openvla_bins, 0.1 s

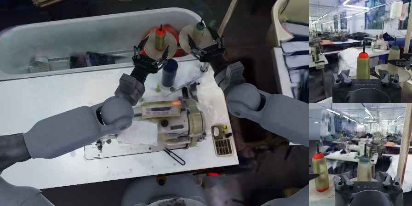R 153 -248 871, -37 -83 42, 93 -36 10, 75. L 12 -209 860, 41 -81 41, 91 40 -12, 76. Camera 1170, 0 -27 -96

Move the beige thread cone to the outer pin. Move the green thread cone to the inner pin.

128 128 128 128 128 128 187 130 126 129 128 128 128 188
